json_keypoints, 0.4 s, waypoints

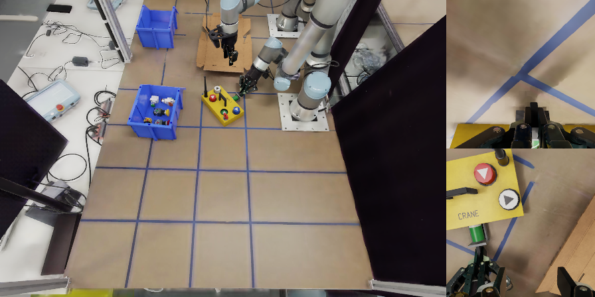R 416 200 198, -3 0 -100, 44 -90 -1, 55. L 335 272 30, 45 35 -82, -60 80 0, 9. Camera 465 1133 1020, -3 -46 -89, -100 -1 3
{"right": {"points": [419.6, 200.3, 318.2, 399.2, 234.1, 198.8, 432.5, 166.4, 197.8]}, "left": {"points": [280.7, 230.6, 128.0, 326.5, 283.8, 29.6, 344.0, 260.7, 29.5]}}

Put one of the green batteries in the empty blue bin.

{"right": {"points": [403.8, 220.4, 298.2, 385.2, 250.4, 178.6, 416.3, 189.9, 177.9]}, "left": {"points": [266.7, 223.2, 126.2, 315.3, 272.3, 27.6, 327.3, 256.0, 27.5]}}
